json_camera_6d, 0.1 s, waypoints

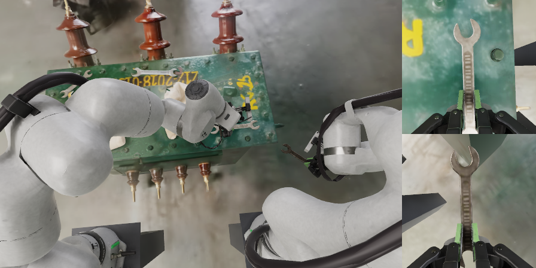R 430 113 1004, -23 18 96, 58 -77 28, 17. L 114 -30 1002, 37 27 89, 11 94 -33, 17. Camera 966, 0 -33 -95
{"right": {"position": [0.430, 0.113, 1.004], "rotation": [-0.782, -0.619, -0.076, 0.578, -0.766, 0.281], "gripper": 0.017}, "left": {"position": [0.114, -0.030, 1.002], "rotation": [0.923, -0.218, -0.316, 0.108, 0.938, -0.331], "gripper": 0.017}}

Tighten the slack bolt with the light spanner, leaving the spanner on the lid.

{"right": {"position": [0.452, 0.109, 1.003], "rotation": [-0.761, -0.645, -0.064, 0.612, -0.748, 0.257], "gripper": 0.000}, "left": {"position": [0.104, -0.028, 1.006], "rotation": [0.917, -0.263, -0.299, 0.163, 0.933, -0.321], "gripper": 0.000}}
